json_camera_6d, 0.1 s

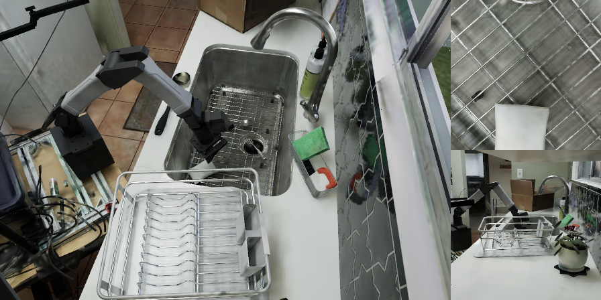R -81 24 1172, 23 44 87, 60 64 -48, 58. Camera 1093, 0 -59 -81
{"arm": {"position": [-0.081, 0.024, 1.172], "rotation": [0.764, -0.634, 0.118, 0.602, 0.636, -0.482], "gripper": 0.058}}

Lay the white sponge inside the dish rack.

{"arm": {"position": [-0.102, 0.045, 1.190], "rotation": [0.799, -0.582, 0.147, 0.574, 0.670, -0.471], "gripper": 0.058}}
